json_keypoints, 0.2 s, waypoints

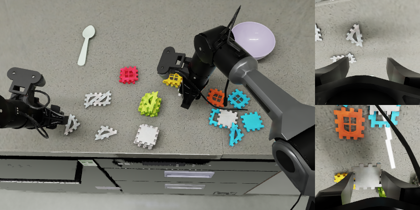R 378 -66 67, 4 17 -98, -95 32 2, 47. L 288 299 90, 43 -13 -89, 20 98 -5, 62. Camera 4 -5 715, 45 4 -89, 2 -100 -3
{"right": {"points": [373.9, -86.3, 184.7, 410.0, -76.4, 65.9, 346.6, -55.2, 67.2]}, "left": {"points": [236.4, 315.1, 197.2, 296.4, 339.4, 88.2, 280.4, 259.4, 92.1]}}

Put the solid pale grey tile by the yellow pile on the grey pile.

{"right": {"points": [341.2, -60.5, 200.1, 356.6, -40.6, 82.2, 335.8, -34.4, 82.5]}, "left": {"points": [236.6, 313.9, 197.3, 296.6, 339.4, 88.6, 281.0, 259.4, 91.8]}}
